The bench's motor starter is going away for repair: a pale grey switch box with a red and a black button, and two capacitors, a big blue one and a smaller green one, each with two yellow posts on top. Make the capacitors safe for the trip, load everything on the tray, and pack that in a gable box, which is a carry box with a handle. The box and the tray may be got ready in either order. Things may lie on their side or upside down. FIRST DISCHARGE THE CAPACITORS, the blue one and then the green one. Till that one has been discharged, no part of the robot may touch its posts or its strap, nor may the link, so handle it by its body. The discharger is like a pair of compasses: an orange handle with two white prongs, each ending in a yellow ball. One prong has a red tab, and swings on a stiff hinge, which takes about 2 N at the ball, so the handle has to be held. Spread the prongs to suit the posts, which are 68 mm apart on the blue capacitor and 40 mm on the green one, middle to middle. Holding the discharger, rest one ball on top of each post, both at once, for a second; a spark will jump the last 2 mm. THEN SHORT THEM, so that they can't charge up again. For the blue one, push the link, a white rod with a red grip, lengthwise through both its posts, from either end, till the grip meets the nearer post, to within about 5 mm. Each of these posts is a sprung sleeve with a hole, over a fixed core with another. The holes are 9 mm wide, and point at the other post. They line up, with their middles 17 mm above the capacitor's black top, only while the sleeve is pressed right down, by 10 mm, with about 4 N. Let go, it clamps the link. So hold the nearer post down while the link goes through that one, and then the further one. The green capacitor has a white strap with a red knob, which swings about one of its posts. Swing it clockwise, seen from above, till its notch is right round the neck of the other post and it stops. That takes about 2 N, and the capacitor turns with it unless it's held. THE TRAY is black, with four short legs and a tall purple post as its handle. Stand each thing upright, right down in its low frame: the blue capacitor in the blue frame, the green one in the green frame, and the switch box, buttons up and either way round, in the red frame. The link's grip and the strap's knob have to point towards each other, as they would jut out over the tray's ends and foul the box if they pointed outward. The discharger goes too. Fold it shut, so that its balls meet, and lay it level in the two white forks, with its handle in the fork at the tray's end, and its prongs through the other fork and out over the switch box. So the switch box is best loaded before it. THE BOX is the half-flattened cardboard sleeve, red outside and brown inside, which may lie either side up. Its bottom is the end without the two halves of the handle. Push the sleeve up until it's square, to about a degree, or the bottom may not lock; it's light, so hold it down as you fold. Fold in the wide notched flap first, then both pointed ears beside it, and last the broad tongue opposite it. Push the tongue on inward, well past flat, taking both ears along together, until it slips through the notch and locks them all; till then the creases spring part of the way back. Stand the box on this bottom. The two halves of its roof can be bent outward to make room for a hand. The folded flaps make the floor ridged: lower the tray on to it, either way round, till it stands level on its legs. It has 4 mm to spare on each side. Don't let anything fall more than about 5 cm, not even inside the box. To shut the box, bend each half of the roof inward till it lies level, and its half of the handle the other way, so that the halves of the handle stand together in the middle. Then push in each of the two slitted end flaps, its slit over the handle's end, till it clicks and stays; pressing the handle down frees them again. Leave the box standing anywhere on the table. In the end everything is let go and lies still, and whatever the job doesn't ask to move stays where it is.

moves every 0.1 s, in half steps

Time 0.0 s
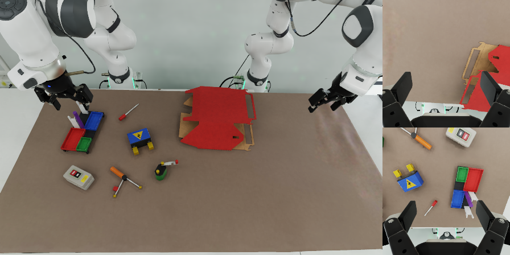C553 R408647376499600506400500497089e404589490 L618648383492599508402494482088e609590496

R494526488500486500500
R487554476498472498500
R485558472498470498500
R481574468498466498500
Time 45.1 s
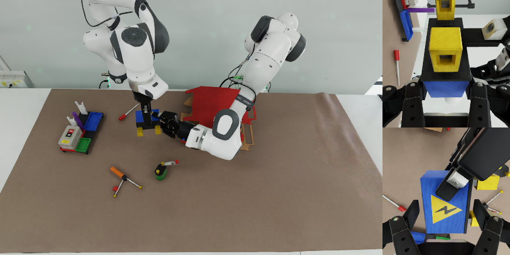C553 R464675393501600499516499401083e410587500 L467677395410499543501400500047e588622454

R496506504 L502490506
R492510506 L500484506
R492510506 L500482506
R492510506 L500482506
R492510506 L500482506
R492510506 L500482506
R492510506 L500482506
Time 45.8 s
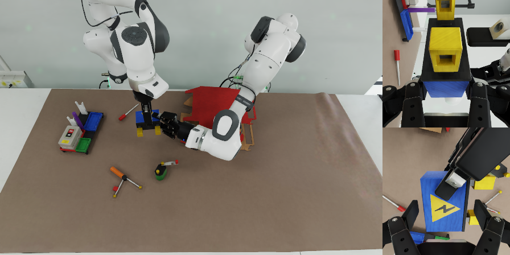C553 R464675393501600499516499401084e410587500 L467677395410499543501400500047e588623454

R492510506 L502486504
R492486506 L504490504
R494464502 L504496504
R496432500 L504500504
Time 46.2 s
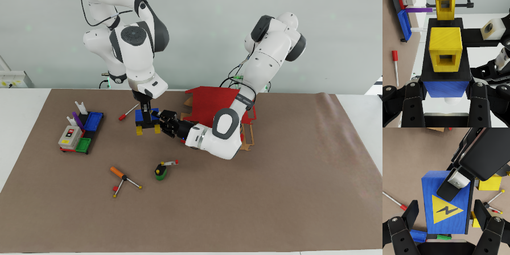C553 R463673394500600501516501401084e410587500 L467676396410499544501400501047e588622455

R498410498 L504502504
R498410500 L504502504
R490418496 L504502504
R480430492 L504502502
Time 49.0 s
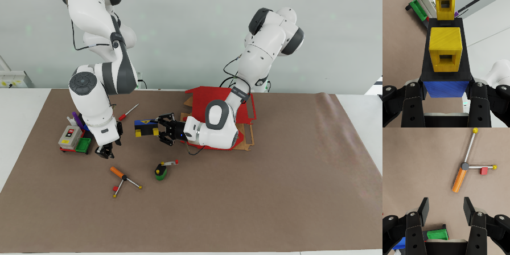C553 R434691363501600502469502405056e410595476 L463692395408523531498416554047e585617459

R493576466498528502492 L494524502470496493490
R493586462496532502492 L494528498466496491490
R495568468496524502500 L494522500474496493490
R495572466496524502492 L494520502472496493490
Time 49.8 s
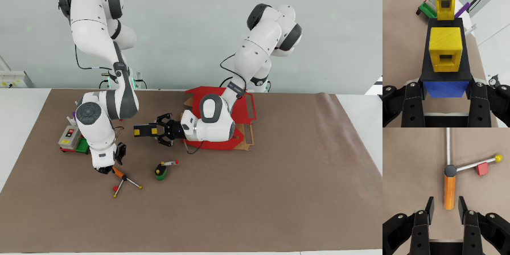C553 R431713357500600502445501417040e412602466 L462698395409534523494434575047e583615462

R505518476498506500500 L490526500458500489490
R504502480 L490532498452500487490
R506496484 L488534500448502485490
R504498488 L490536502448502485490
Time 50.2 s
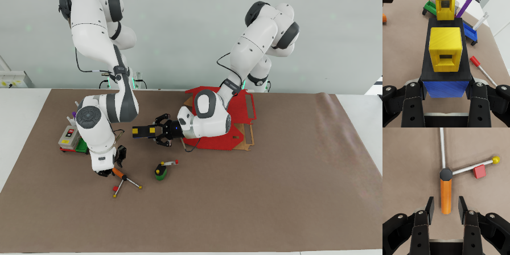C553 R431714355500600501443501418040e412604464 L460702395411543515492453588047e581614464

R504500492 L492536500446504483490
R504502492 L494532500450504483490
R504502492 L494528500456504485490
R504502492 L496522500460502487490
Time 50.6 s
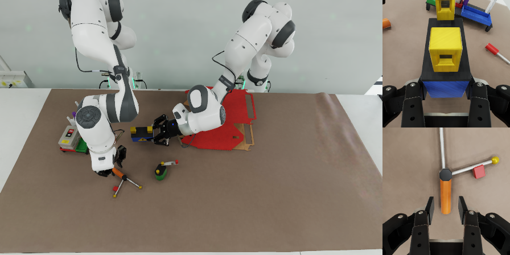C553 R431714355500600501443501418040e412604464 L458708395415552507493475597047e578613466

R504502492 L500514498474500491490
R504502492 L500512498476500491490
R504502492 L500510498474500493490
R504504494 L498514496470500491490
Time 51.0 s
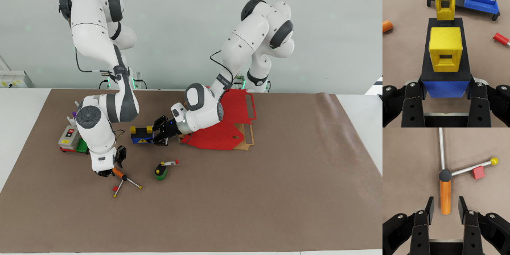C553 R432714354500600501443501418040e413604464 L458710394417555502494488599047e576613467

R502504496 L494514500474500491490
R500502496 L494508502482498494490
L496502502490496498490
L498500498494496498490
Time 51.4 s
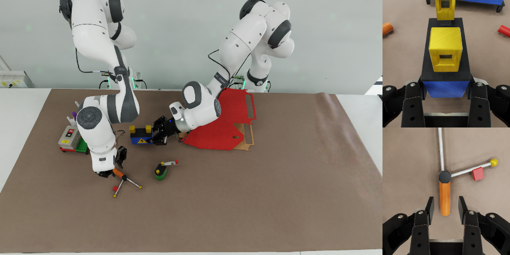C553 R432714354500600501443501418040e413604463 L457711395418557498495496600047e575613468

L500500498494496500490
L500500498496496498490
hold
R502518500 L500508498
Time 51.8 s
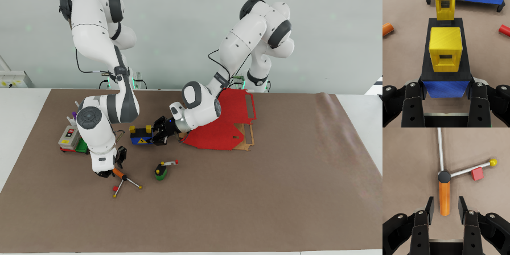C553 R432714354500600501443501418040e413604463 L457711394418557498495497600047e575613468

R502532500 L500514498496496500490
R504540500 L500518498496496500490
R502536502 L500516498496496500490
R502530502 L498518496
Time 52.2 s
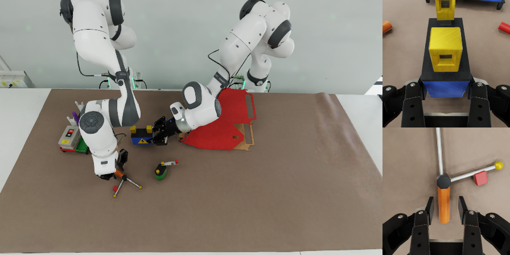C553 R432719353500600501443501418040e414606461 L458713395418557498495497600047e575613468

R500524504 L496518494
R500520504 L496520492
R500518506 L494522492
R500514506 L494524492
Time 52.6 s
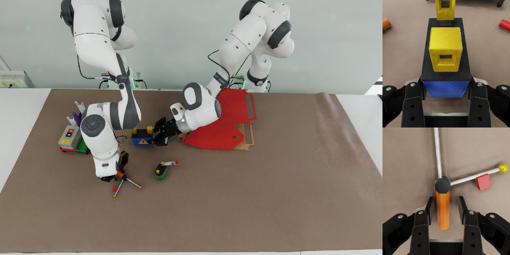C553 R432722353500600501443501418040e414607460 L458714395418558498496497600047e575614468

R500508506 L494526492
R500504508 L492522490
R500502508 L492516490496496502490
R500502508 L492510490496496502490
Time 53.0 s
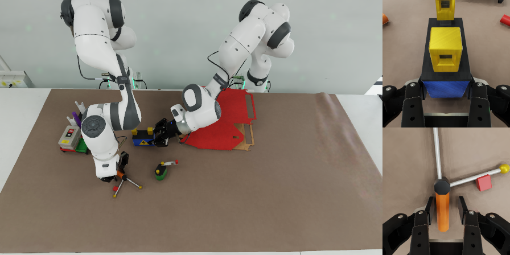C553 R432723353500600501443501418040e414607460 L459717396418558498496498600047e575614467

R500502508 L490508488496494502490
R500502508 L490506488498494502490
R500502508 L492506488
R500502510 L492506490
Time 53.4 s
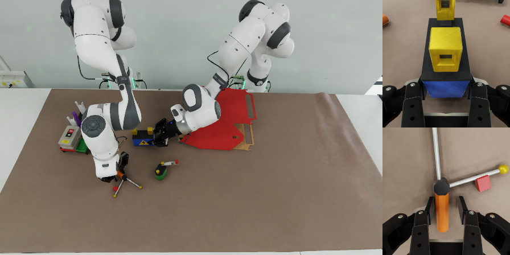C553 R432723353500600501443500418040e414607460 L458717396418557497495498600047e575615467

R500502510 L492506488
R500502510 L492508488
R500502510 L492508488
R500502510 L492508488
R500502510 L492506488
R500502510 L492506488
R500502510 L492506490
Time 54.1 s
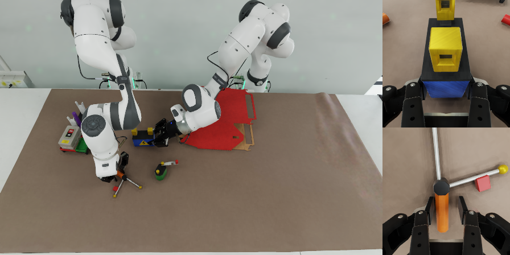C553 R432723353500600500443500418040e414607460 L458717395418557497495498600047e575615467

R500502510 L492504490
R500502508 L492504490
R500502506 L492504490
R500502504 L492504490
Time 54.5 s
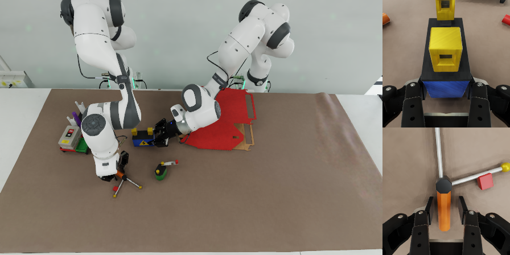C553 R432723354500600500443500418040e414606461 L458717395418557496494498600047e575615467

L492504490
L494504492
L496504494
L498504496
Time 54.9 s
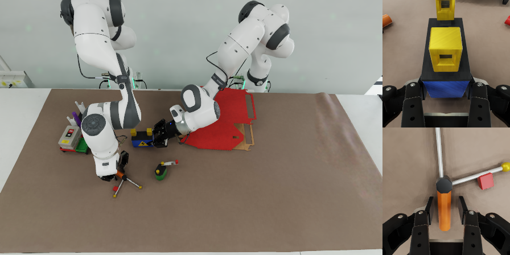C553 R432723354500600500443500418041e414606461 L458717394418557495493499600047e574615466

L500504498
hold
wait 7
R500502502500502500460 L500504500500500498523
R500502502500502500460 L500504500500500498523
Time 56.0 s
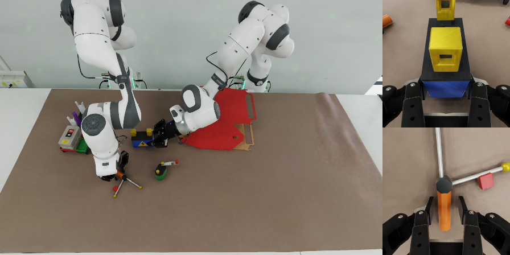C553 R432723354500600500443500418033e414606461 L457717394418557495493499600051e574616466

R500502502500502500460 L500504500500500498523
R498504500500500500475 L500502500500500500516
R496504498500500500482
R496504498500500500482
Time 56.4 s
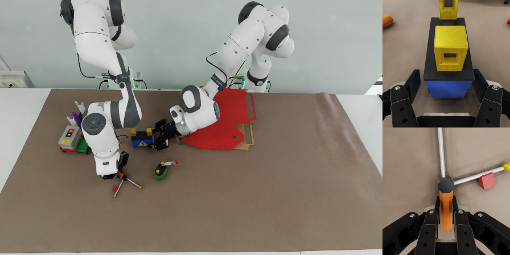C553 R433722354500600500443500418019e414606461 L457717394418557495493499600070e574616466

R496504498500500500482
R496504498
R496504498
R496504498
R496504498
R496504498
R498476498 L524484505
R498446498500498500490 L546470505
R504416504500490500490 L564456507
R508390506498480500490 L578446516
R510370506496474500490 L582440524
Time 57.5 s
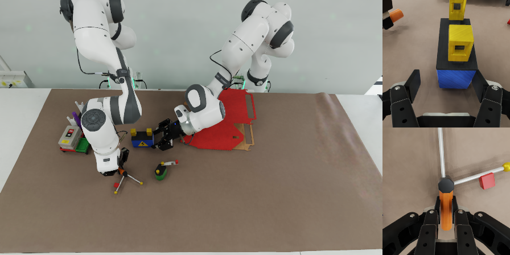C553 R434716357501600502446502416019e413604464 L463713391418556493492500600070e578613467

R504392500496478500490 L565454529
R506414500496476502490 L571452532
R510434500496472502490 L577452534504504496500
R514446500496468502490 L587446532506504498500
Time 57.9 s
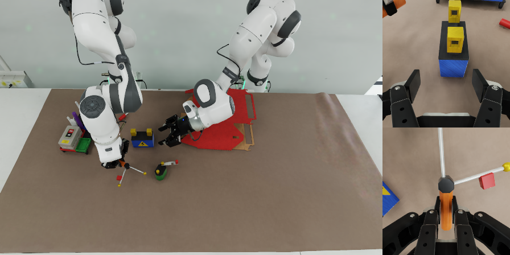C553 R437706359502600502455503411019e413600469 L471707392417556493492500600070e583606472

R508454498496474504490 L575454530506504496500
R510452500496472504490 L583456530512504496491
R514448504494468504490 L589456530518504494491
R518444508494462504490 L599454530524504495492
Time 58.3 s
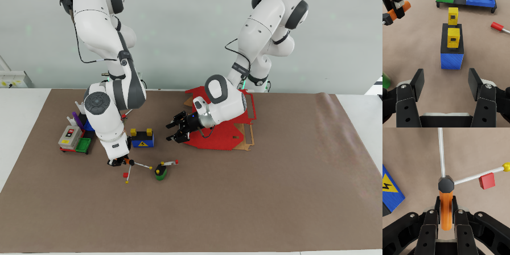C553 R441704361502600503467503406019e413599470 L481699392416555496493497600061e588601477

R510448506494470504490 L583466528520504494500
R510448508494468506490 L587466530524504495490
R512448510494466506490 L589466532528504493490
R518446512494462506490 L597462532534504493491
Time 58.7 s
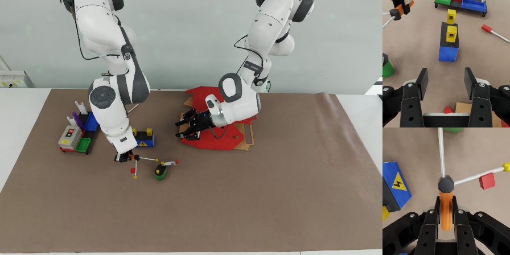C553 R446701364503600503481503402019e413598472 L491694392416554502494487599051e592597481

R510452508494468506490 L581470530528502493500
R510450508494468508490 L585468530528502493489
R510450508494466508490 L589470534530504491489
R514448510494462508490 L597464534534504491490
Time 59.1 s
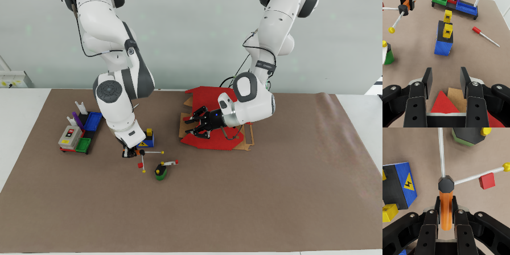C553 R450698366503600503493504400019e413597474 L500689392415553508495477597040e596596483

R508454504492468508490 L581472530528504491500
R512450508492464508490 L585470528534502493492
R518448512492458508490 L585468528540504493492
R514450510492460508490 L575474526538504491493
